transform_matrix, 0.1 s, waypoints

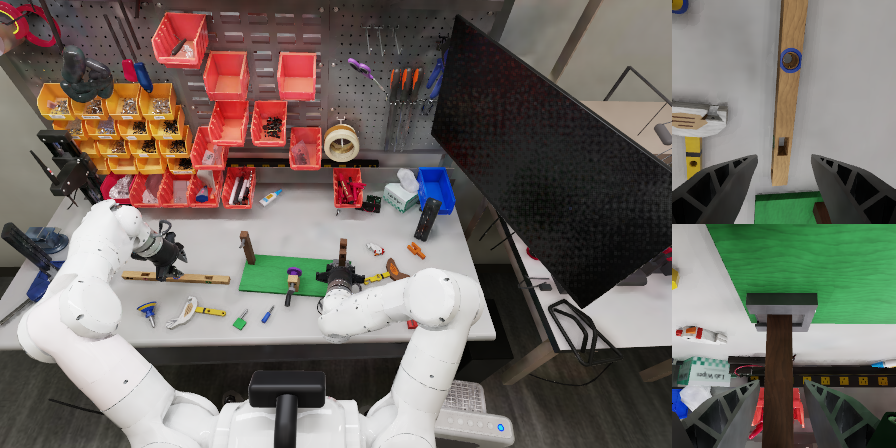R 517 -105 95, 85 -6 -52, 6 100 -1, 31. L 477 380 113, 18 -21 -96, 98 4 17, 37. Camera -81 -61 1046, 62 -2 -78, 0 -100 3
right matrix: -0.516 0.063 0.854 0.517 0.025 0.998 -0.058 -0.105 -0.856 -0.009 -0.516 0.095; gripper: 0.031
left matrix: -0.006 0.984 0.179 0.477 0.976 0.044 -0.212 0.380 -0.216 0.174 -0.961 0.113; gripper: 0.037

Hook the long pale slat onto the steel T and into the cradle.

right matrix: -0.517 0.065 0.854 0.517 0.032 0.998 -0.057 -0.105 -0.856 -0.002 -0.518 0.095
left matrix: -0.004 0.987 0.159 0.485 0.982 0.034 -0.187 0.411 -0.190 0.156 -0.969 0.089; gripper: 0.038
